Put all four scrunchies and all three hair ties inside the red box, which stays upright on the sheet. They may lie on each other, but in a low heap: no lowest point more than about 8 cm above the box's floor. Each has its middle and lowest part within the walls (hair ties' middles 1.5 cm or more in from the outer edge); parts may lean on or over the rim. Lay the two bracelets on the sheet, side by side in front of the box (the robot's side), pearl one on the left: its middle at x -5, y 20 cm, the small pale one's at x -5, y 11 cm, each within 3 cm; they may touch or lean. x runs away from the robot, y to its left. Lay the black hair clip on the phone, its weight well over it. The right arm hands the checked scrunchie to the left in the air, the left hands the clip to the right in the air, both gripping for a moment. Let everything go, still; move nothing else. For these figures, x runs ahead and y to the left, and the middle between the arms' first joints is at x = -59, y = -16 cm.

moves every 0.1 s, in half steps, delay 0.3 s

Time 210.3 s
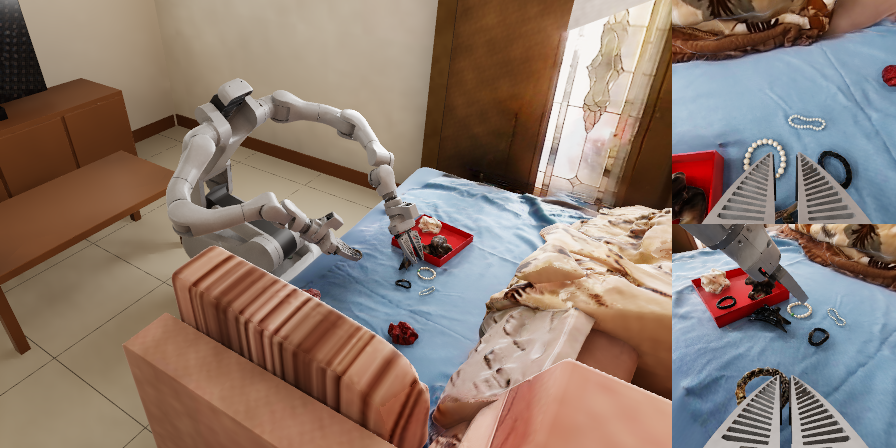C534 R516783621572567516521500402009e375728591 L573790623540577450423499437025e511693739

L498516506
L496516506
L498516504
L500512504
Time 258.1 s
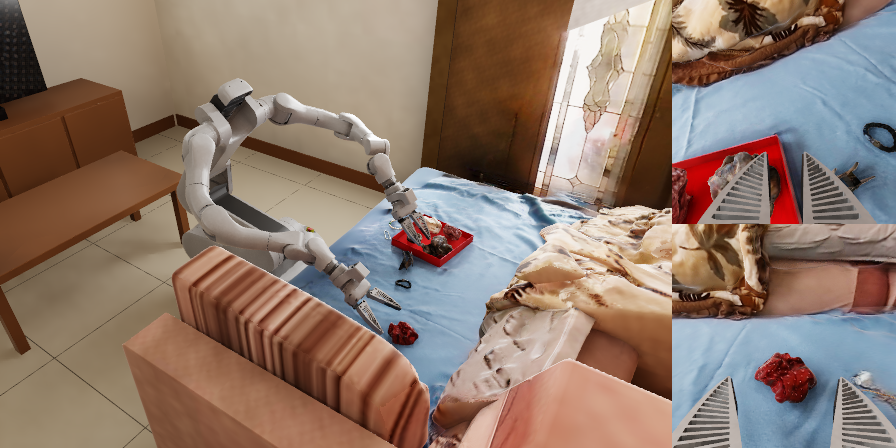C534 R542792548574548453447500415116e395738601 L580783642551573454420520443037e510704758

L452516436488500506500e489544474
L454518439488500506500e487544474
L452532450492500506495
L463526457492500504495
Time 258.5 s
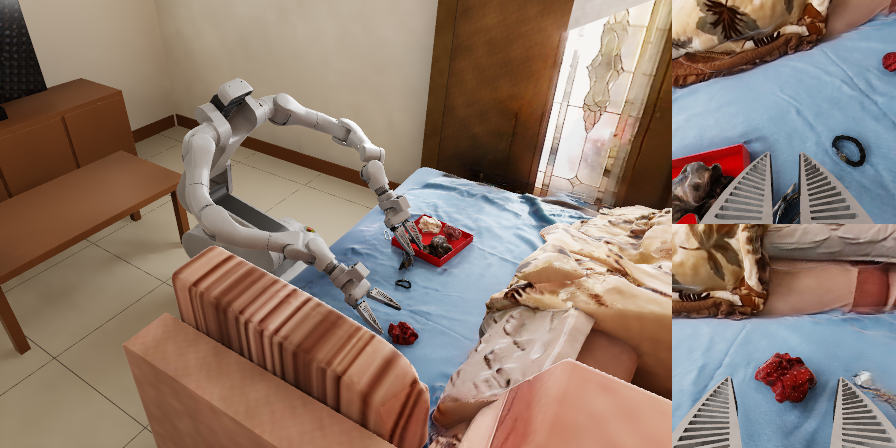C534 R542792548574548453447500415116e395738601 L572785631548571449420512441031e509709753

L473520465492500504500
L477520475494500504500
L481516481
L485518484498500502500
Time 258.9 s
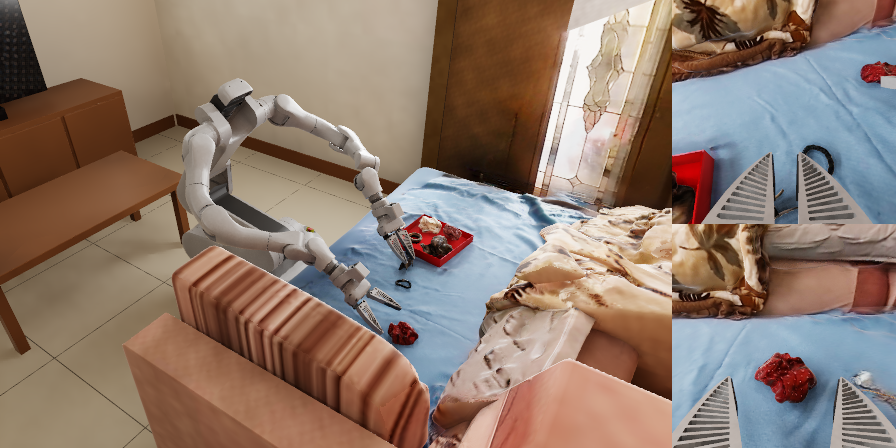C534 R542792548574548453447500415116e395738601 L564788621546569444420506441026e507715749

L492520488496500502500
L494520492
L494518494
L492516494498500502500
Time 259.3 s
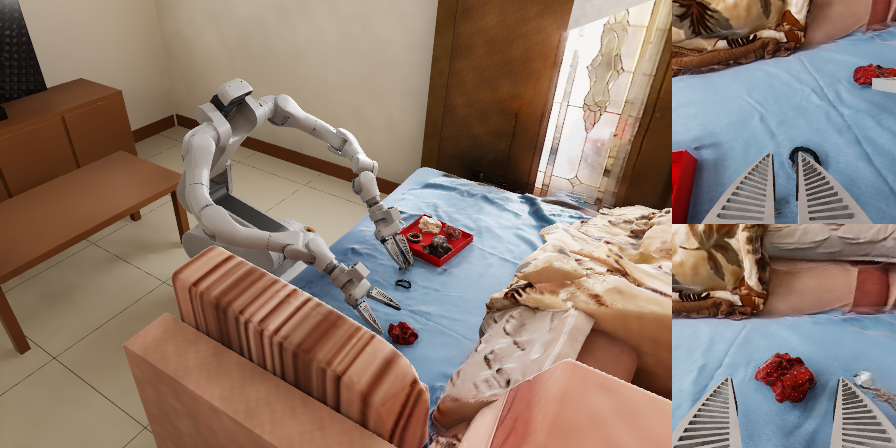C534 R542792548574548453447500415116e395738601 L562791618545569443420502440026e506717748

L492516492
L494518494498500502500
L494512494e494514500
L494510498
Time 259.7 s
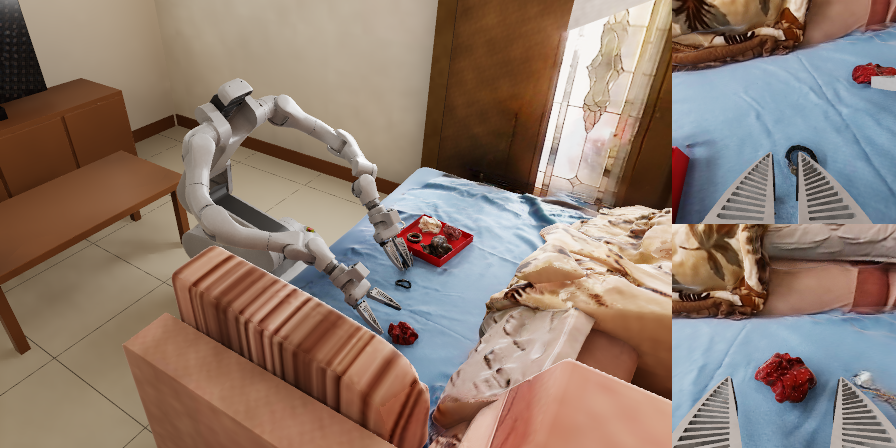C534 R542792548574548453447500415116e395738601 L561793617544568442420501440026e506719747

L494508498
L496506498
L498504498
hold
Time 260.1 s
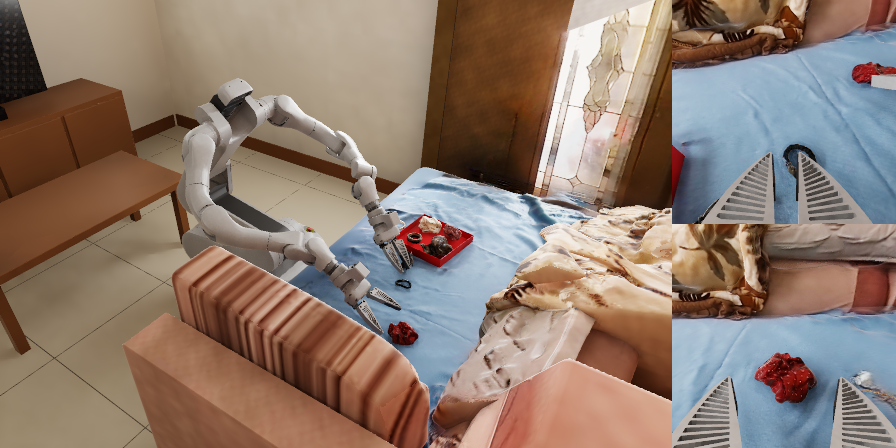C534 R542792548574548453447500415116e395738601 L560795616544568441420500440026e505720747

hold
L508512488
L517522475
R516510491 L521526467
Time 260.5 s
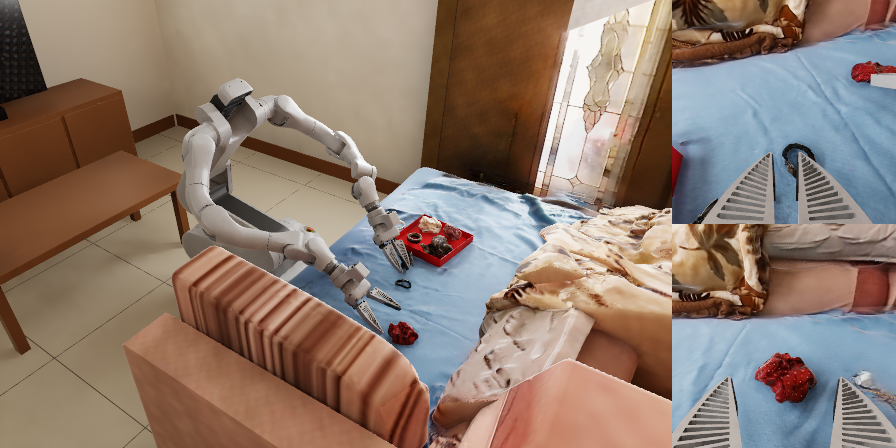C534 R542792548574548453447500415116e395738602 L560795616544568441420500440026e505721746

R529518481 L521524467
R541520477 L513520478
R547518474 L508514486
R539514481 L504512492
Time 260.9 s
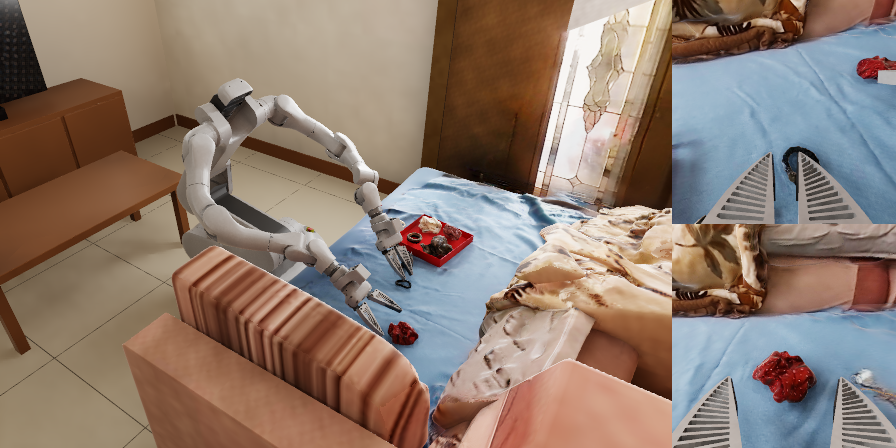C534 R544794547574548453446500416116e398738603 L563800612543569442420500440026e504721742

R532506487 L502508496
R522502493 L500506496498500498489
R516500495 L500506498498500498489
R512498498498498500495 L498508500500500500495
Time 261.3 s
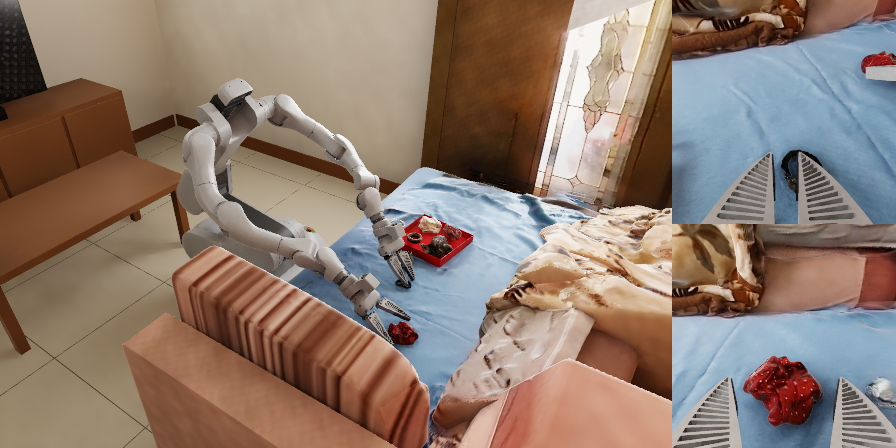C534 R550799542574548453446501416116e408737608 L565804610543568441420500440026e504721738

R510496498498498500495 L498504500
R506494500498498498460 L500502498500500500493
R504496500498500498460 L498502498500500500493
R502498502498500500460
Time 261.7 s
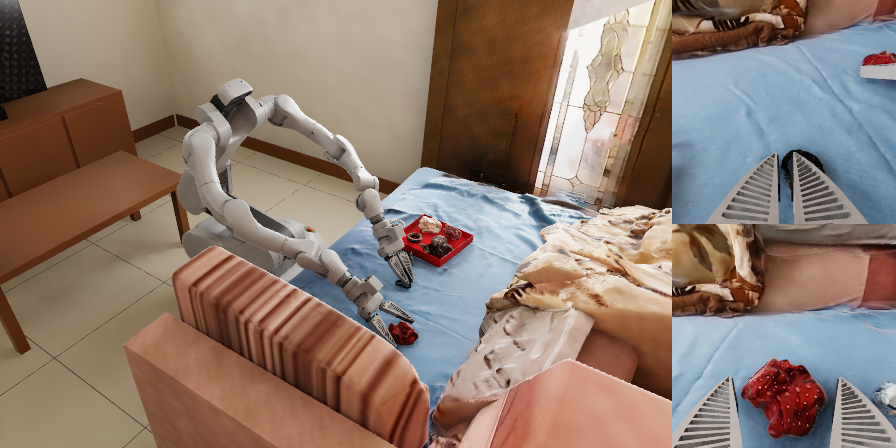C534 R553800541574548453446501416112e412737611 L565804610544568441420500440014e504721738

R498506502500498502460
R498506502500498502460
R496508502500500502460
R494510500500500504460
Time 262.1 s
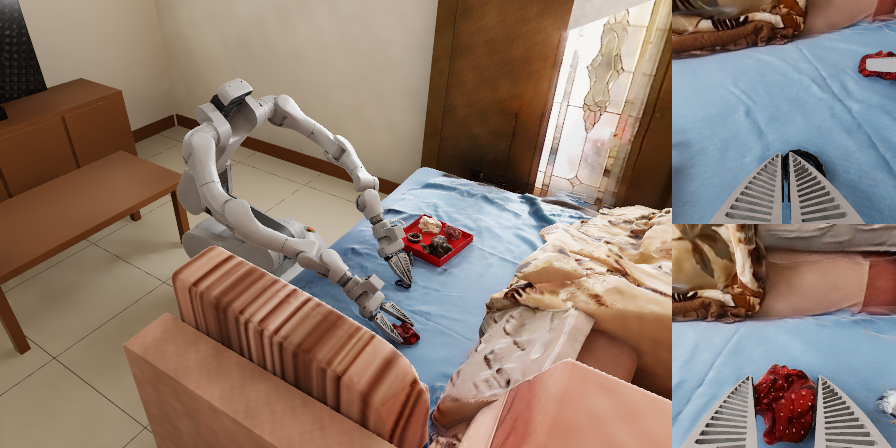C534 R554798541575546453447501415070e412737611 L565805610544568441420500440006e504721738

R494512500500500504460
R492514500500500504460
R490520500500500504460
R490520502500500504460
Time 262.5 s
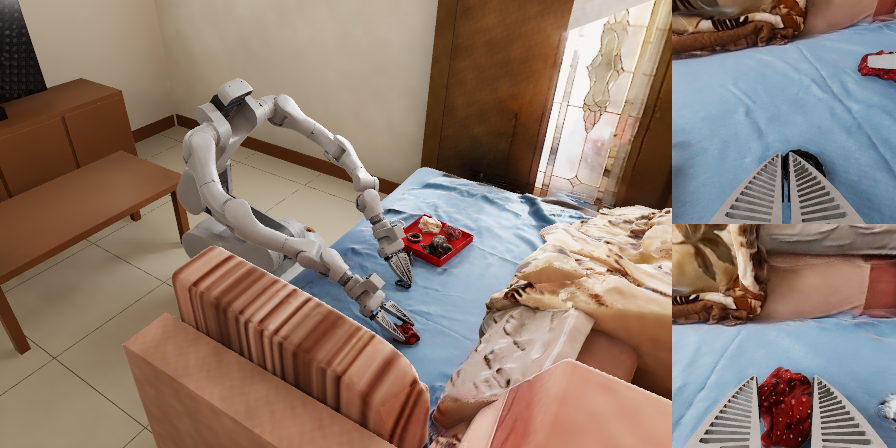C534 R555796541576546453447501415058e412736611 L565805609544568441420500440006e504721738

R490520502500500504460
R486500502 L498478504
R484480507 L496456508
R480464509502500506463 L496430510
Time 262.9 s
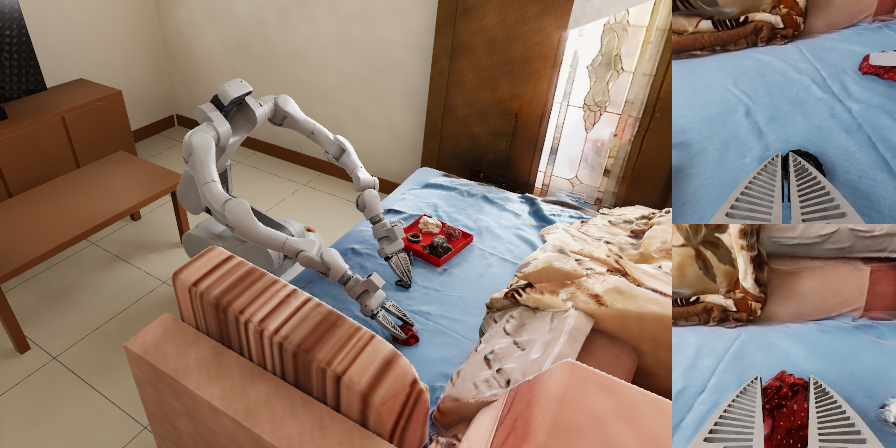C534 R555796541576545453447501415052e412736610 L565805609544568441420500440006e504721738

R482444507502500504489 L494416512
R488438504 L494422510e505494522
R492440502e481494483 L496434510e503498516
R494466500e490502494 L492474506
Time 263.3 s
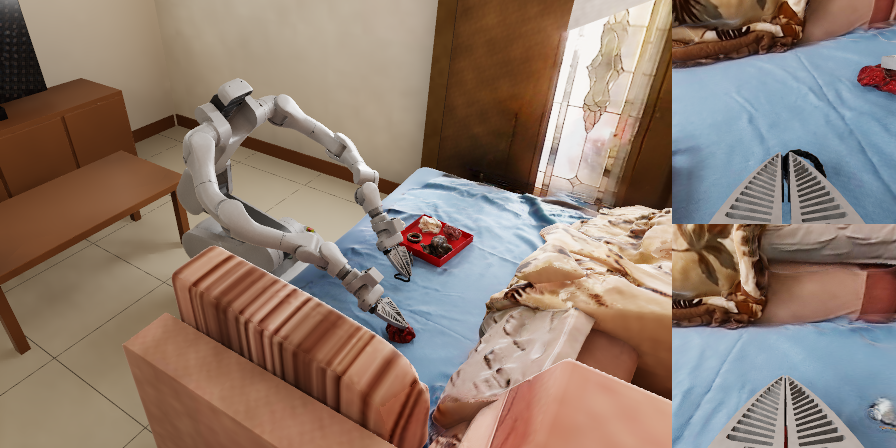C534 R553791543574548453447500415000e408735606 L563796611544568441420500440006e505720741

R494498502 L494492502
R496508502 L500498502
hold
hold
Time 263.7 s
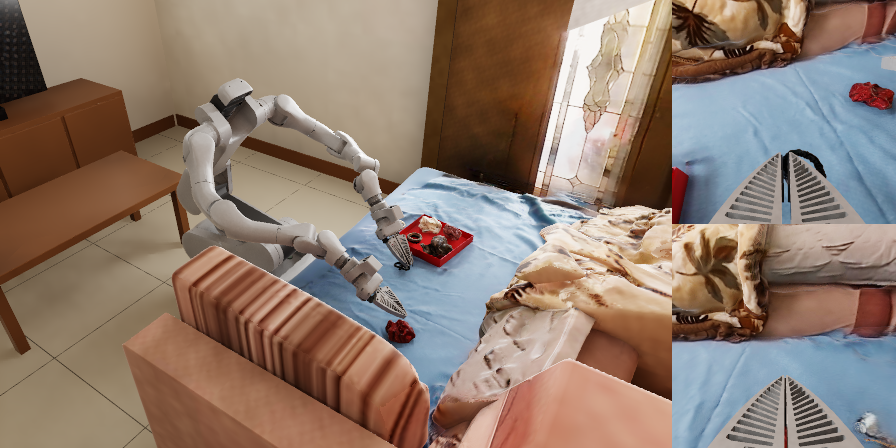C534 R551781543575547453447501415000e405733603 L562785612544568441420500440006e506718743

R488510510500504500540
R477522521500510500540
R473532531500512500540
R477530531502510498540
R483526529502508498540
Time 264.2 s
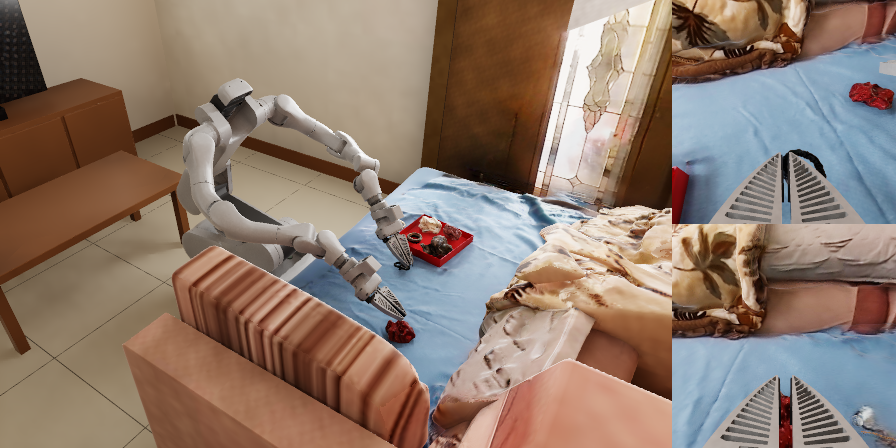C534 R549782544573548451445499417023e404735603 L562785612544568441420500440006e506718744

R485520523502508498540
R493512516502504498540
R494508512502504498526
R494506508502504500510
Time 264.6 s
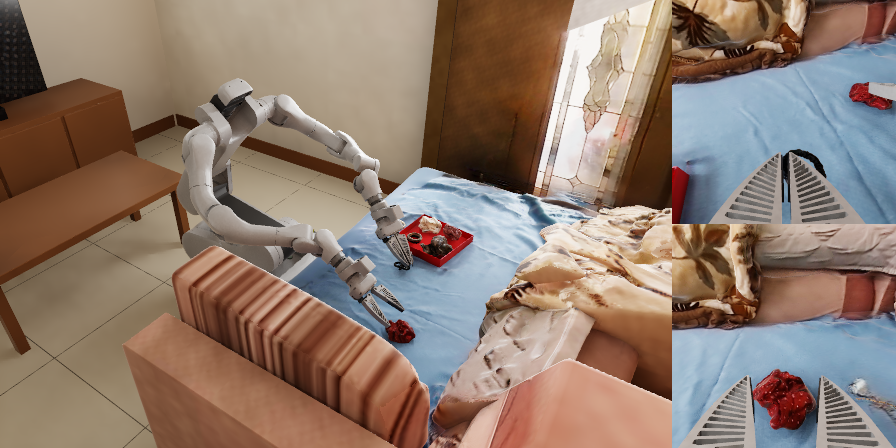C534 R545788548569547446439499421083e401739606 L562785613544568441420500440006e506718744

R494508512502504500500
R494508510
R496508512502502498500
R494506510500504498500e498514514
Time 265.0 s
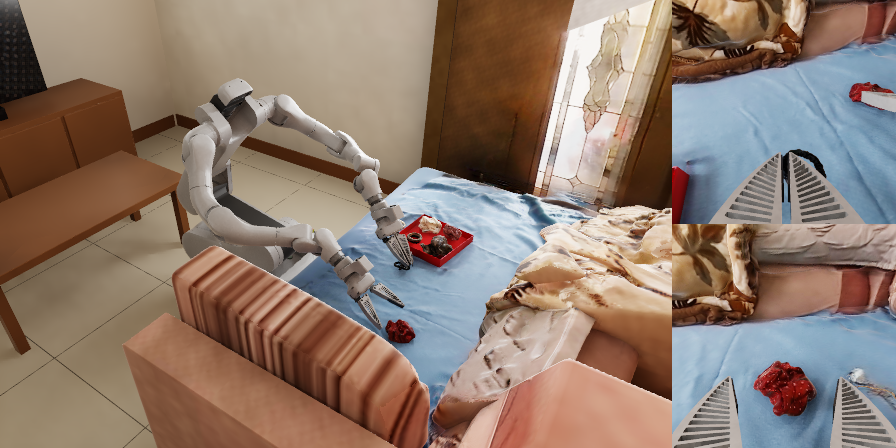C534 R543790550568547444437499423115e400741607 L562785613544568441420500440006e506718744

R494506508e499516516
R496510510
R498510508
hold
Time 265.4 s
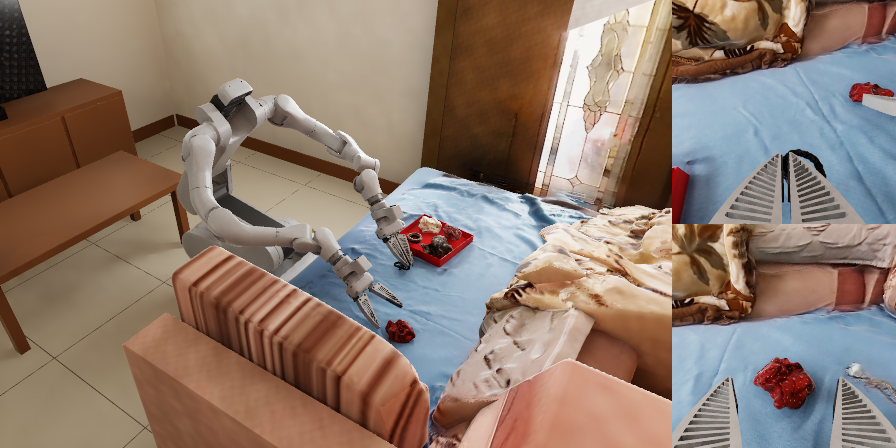C534 R542790551567547442435500424115e400742608 L562785613544568441420500440006e506718744

hold
hold
hold
R512510488
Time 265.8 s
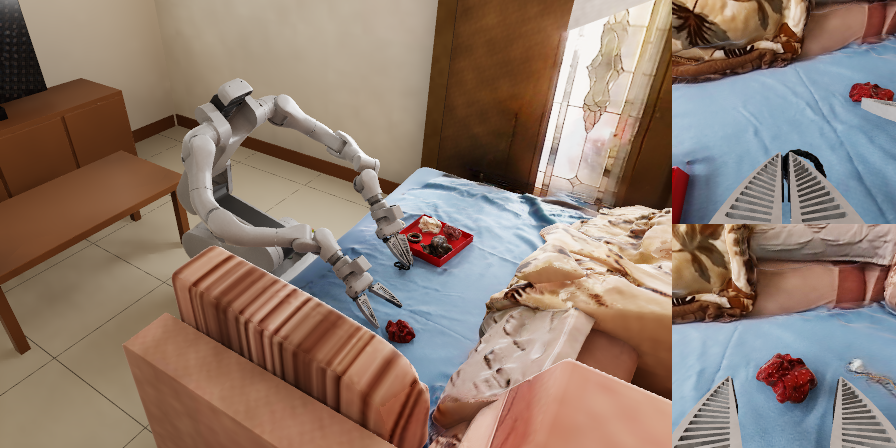C534 R541791552567547443435500424115e400744610 L562785613544568441420500440006e506718744

R525520475
R537520467
R543518467
R535512473
R527506481
R520500487
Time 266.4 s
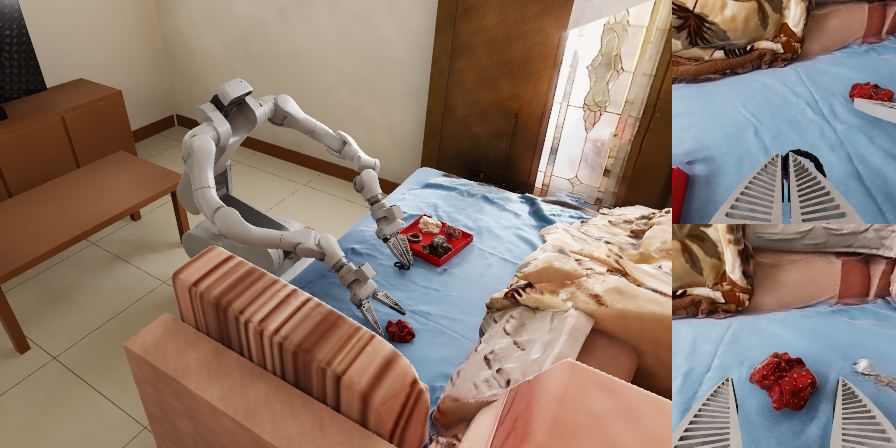C534 R546797547566548443435499424115e405743612 L562785613544568441420500440006e506718744

R516498491
R512496496500500498495
R510494496500500498495
R508492498500500498460
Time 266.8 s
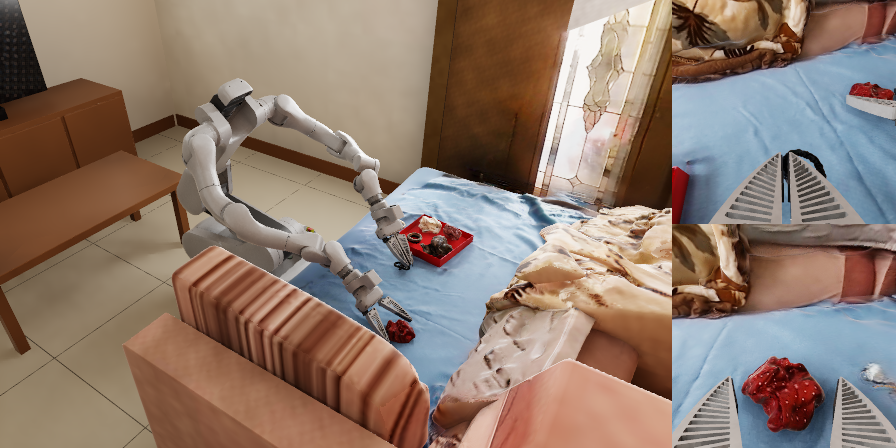C534 R549800544566548443435500424115e412741616 L562785613544568441420500440006e506718744

R506492500500500498460
R506494500500500498460
R504494500500500498460
R504492498498500498460
